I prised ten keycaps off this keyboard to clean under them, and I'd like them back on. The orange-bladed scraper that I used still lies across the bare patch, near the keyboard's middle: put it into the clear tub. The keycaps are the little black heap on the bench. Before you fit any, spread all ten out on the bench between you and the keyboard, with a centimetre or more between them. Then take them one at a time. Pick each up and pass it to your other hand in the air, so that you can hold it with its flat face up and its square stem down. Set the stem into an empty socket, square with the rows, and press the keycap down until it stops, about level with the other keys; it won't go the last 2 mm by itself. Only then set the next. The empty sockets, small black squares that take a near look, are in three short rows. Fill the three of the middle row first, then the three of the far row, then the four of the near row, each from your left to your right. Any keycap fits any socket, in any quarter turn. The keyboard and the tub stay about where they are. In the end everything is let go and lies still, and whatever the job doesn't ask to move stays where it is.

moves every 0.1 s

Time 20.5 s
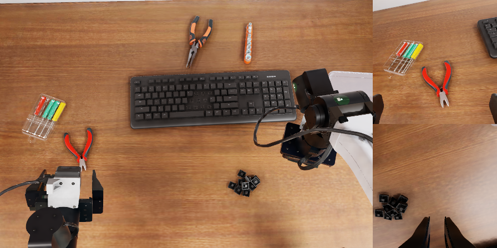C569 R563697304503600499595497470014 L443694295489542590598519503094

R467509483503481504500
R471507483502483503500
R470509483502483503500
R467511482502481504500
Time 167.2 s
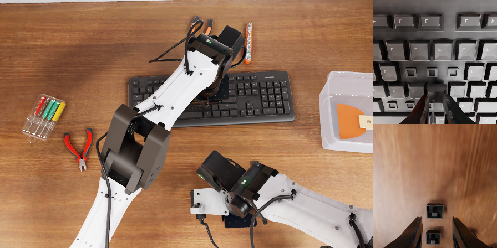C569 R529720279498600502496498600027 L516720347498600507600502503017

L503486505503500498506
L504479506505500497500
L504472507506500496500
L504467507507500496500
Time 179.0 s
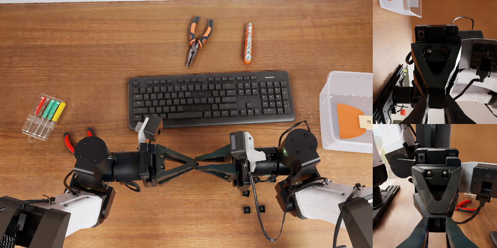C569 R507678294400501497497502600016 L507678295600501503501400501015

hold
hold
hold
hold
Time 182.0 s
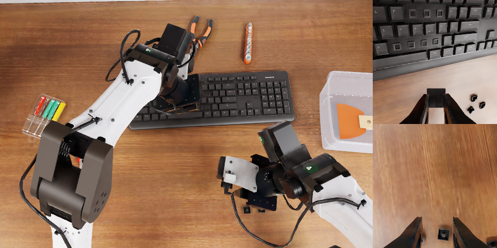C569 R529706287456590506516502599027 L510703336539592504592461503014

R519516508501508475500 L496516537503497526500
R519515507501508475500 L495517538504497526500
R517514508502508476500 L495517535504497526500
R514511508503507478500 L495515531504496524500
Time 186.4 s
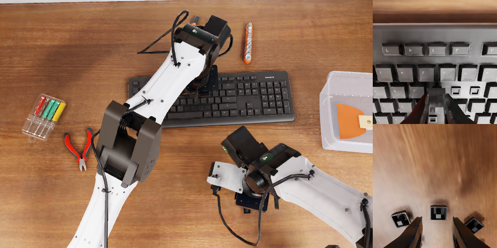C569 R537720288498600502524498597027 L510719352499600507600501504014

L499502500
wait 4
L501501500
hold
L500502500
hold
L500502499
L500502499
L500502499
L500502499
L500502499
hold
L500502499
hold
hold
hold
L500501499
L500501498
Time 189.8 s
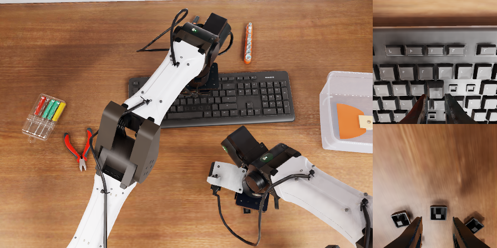C569 R537720288498600502524498597027 L510717352500600509600500503016

L502483502503500498494
L502490501502500499495
L501496500500500499495
L500501499499500500495
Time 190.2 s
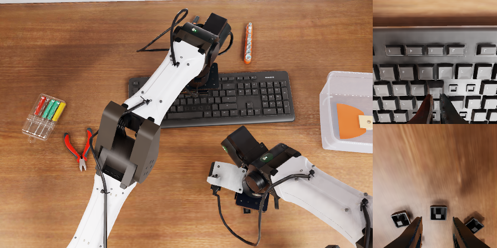C569 R537720288498600502524498597027 L510717352500600509600500503006

L500505499499500500495
L500504499
R501504500499500499500 L500504499499500500500
R502507500498501498500 L501503499499500500500
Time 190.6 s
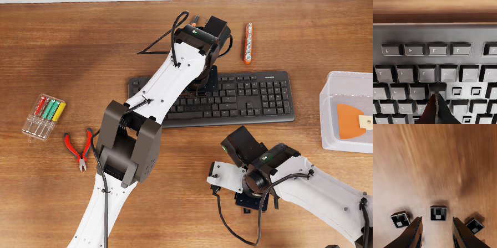C569 R538721288499600502524499597027 L510719352499600507600501503000

R502508501498501498500 L501504499
R502506502 L501504500
R501506502499501499500 L500505499498500500500
R501507501 L500506499
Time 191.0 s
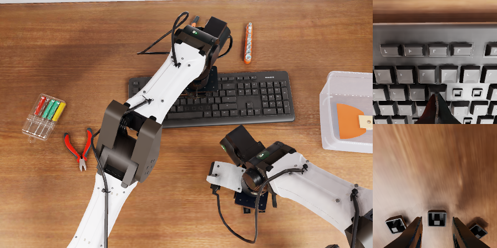C569 R538723289500600500525500597027 L510720352499600507600501503000

R501508500498500498500 L501506499
R501505499 L501505499
R501502499 L501505499
L501505499
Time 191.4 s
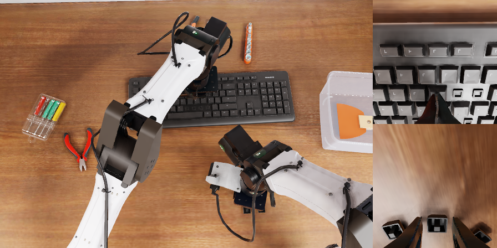C569 R538725289501600499525501597027 L510720352499600507600501503000

L501505499
L501505499
L501505499
L500505499
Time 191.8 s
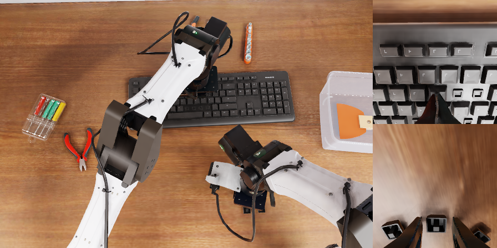C569 R538725289501600499525501597027 L510720352499600506600501503000

L500504499
L500504499
L500505499
L500505499
L500505499
L500505499
R500500500500500500485 L501490502502500499500
R500500500500500500485 L503475505505500497500
R500500500500500500493 L503469506506500496500
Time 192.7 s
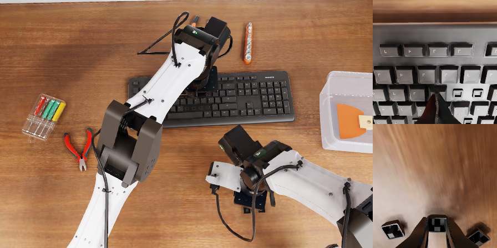C569 R538725289501600499525501597016 L510720352499600506600501503000

L504456505509500494527
L504442504512500491527
L503439495511499484514
R500500500500500500506 L501439488510499477500
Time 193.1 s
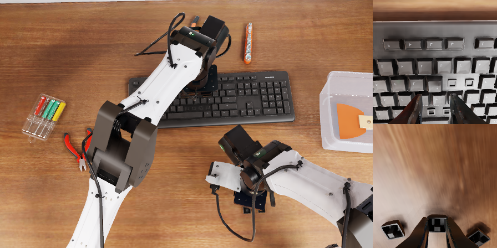C569 R538725289501600499525501597016 L510715351506599511600494503026

R495493507503500502500 L498445481508499473500
R490486514506500505500 L496452476505499472500
R489477513506500506500 L497457471504500471500
R491471507504500507500 L500458470504501470500
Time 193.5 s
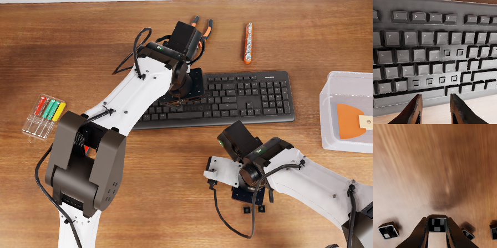C569 R536721292499600503525498597016 L507709344530594515595469506026

R489472504504498513500 L502457469504501470500
R487476502503497520500 L502456470504501470500
R485478499501495524500 L502457469504501469500
R483481495500494526500 L501458469503501469500
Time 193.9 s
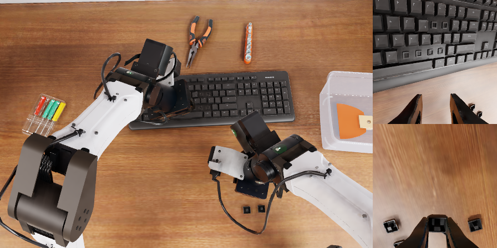C569 R533712295481598509525496597016 L506704335554582517583444505026

R483484490499492527500 L501458468503501469500
R482484489498491527500 L502458468503501469500
R481482489499491528500 L502458467502501469500
R480482489499491528500 L501460467502501469500
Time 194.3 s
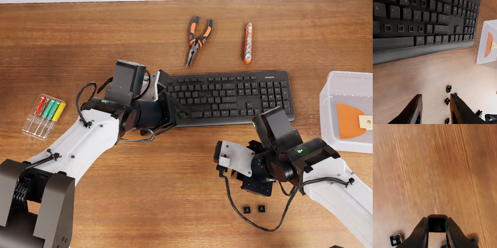C569 R528706296457590510522500598016 L504699327575564520564423504026

R480481488499491528500 L500461468501501469500
R480480488499491529500 L499463467500502469500
R480479488500491529500 L499464467500502470500
R480478487500491529500 L499465466499503470500
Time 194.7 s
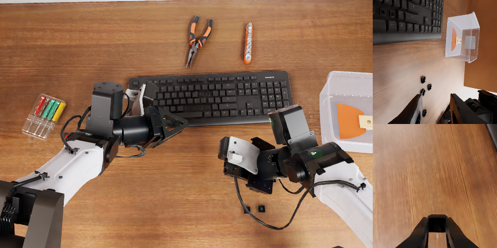C569 R523700297434575509516502599016 L503694320589538524539408500026

R480477487500491529500 L497465462497505472500
R481477486499491530500 L495467457494507474500
R484478486498492527500 L493467452494510479500
R486480485497492525500 L492468448493513483500
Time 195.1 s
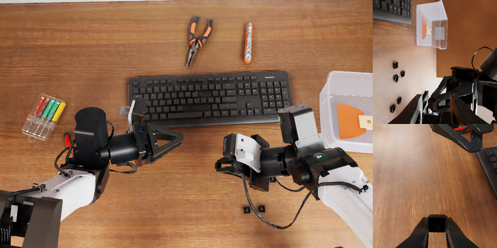C569 R518693297417555508510500600016 L501688310597516520516401501026

R488482486497493522500 L492467449496515485500
R488482486496493524500 L498469455499515487500
R488482486495493525500 L504474458498515489500
R488483485492493526500 L512482470496511493500
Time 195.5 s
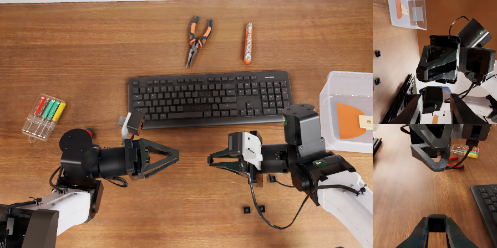C569 R514685298406532507505491599016 L500680299600502509503400495026

R489486483489492525500 L517491481492507496500
R494495480484493517500 L515495488493505498500
R494501478480493511500 L508494493496502499500
R493501482484494509500 L503493496
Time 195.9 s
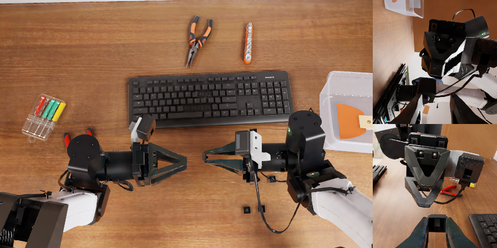C569 R511679298401512504503489599016 L503680296600501503501400502026

R492502484486494507500 L502492496
R493506485484495505500 L502492496
R493505486486495504500 L502492496
R493505487487496503500 L502492496
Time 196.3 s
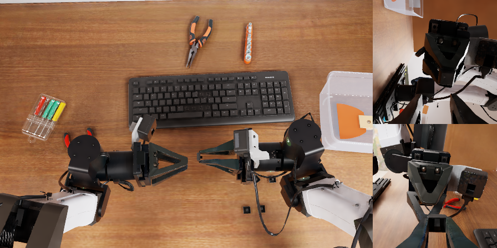C569 R508677297400504501500492600016 L504679295600501503501400502026

R494506488488496503500 L501493497
R495506489490497503500 L500496498
R497509490489498500500
R499510491490498499500
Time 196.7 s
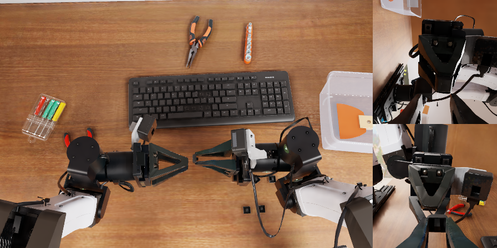C569 R507676296400500498498496600016 L504678295600501503501400501026

R500508492493499499500
R501507492495499499500
R501507492495499499500
R501507492496499499500
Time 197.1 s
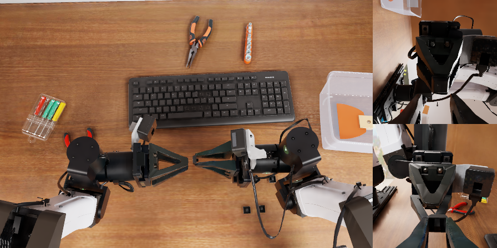C569 R507677296400500498498499600016 L504678295600501503501400501026

R500505494497499499500
R500503496
R500501498
hold
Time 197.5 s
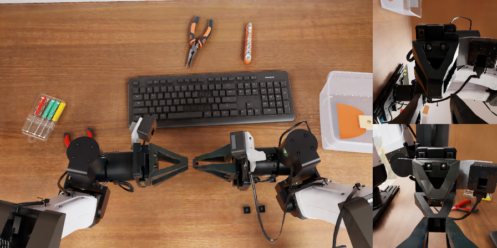C569 R507678294400501498498502600016 L504678295600501503501400501026

hold
hold
hold
hold
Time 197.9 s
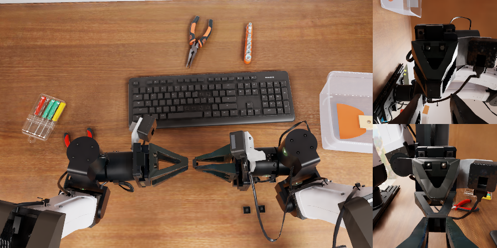C569 R507678294400501497498502600016 L504678295600501503501400501026

L503501501
L506501502
L507501502
L508501503
L508501505
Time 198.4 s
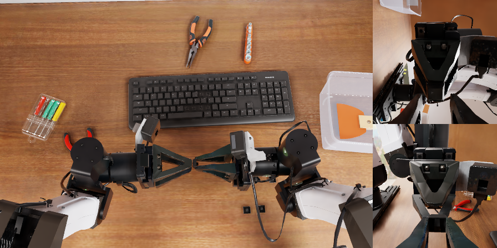C569 R507678294400501497497502600016 L506678294600501502501400501026

L506501505
L503501506
L502500506
L502500505
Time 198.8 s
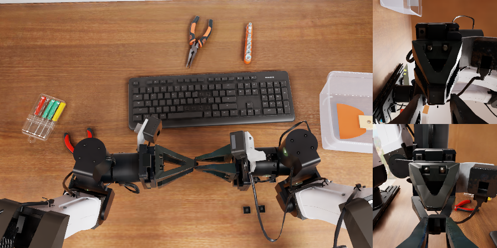C569 R507678294400501497497502600016 L507678294600501503501400502026

L502500505501499500495
L502500505501499500495
L501499504501500500494
L501498504501500500494
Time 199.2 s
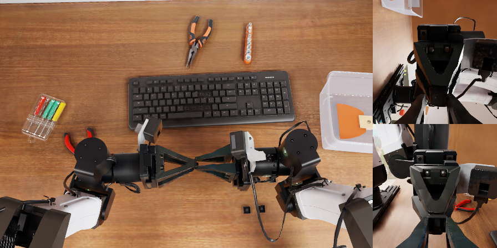C569 R507678294400501498498502600016 L507679295600501504501400502019

L501497503502500500494
L501499502501500500494
L500500501501500500494
L500499501501500500494
